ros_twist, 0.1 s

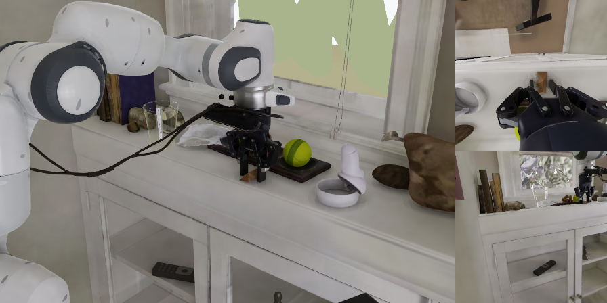R 585 -187 10, 0 0 -100, 29 96 0, 47. Camera -492 -622 550, 84 39 -38, 42 -91 0

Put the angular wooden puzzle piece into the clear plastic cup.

twist: {linear: {x: 0.000, y: 0.000, z: 0.000}, angular: {x: 0.00, y: 0.00, z: 0.00}}
gripper: {position: 0.047}
